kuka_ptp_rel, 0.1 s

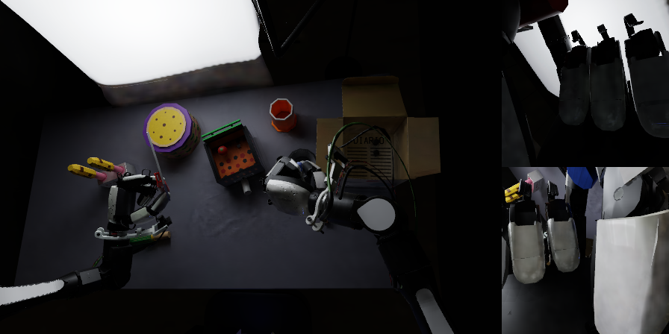R joints -13 -39 64 -109 56 -31, 461 -215 193, 32 -1 -95, 6 -100 3, 17, tips 40 92 66, 43 49 71, 22 73 5, 37 71 -9, 48 71 -25. L joints 57 -60 44 -43 -85 17, 421 95 215, 25 -78 57, 94 35 7, 17, tips 44 -92 69, 44 -48 71, 22 -72 11, 34 -72 -3, 47 -70 -18. Camera 312 -245 867, 22 19 -96, 0 -98 -20

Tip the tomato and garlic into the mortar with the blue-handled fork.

R: PTP_REL {A1 4.10, A2 1.50, A3 -1.95, A4 -4.21, A5 1.08, A6 4.50}
R: GRIP(0.0)
L: GRIP(0.0)
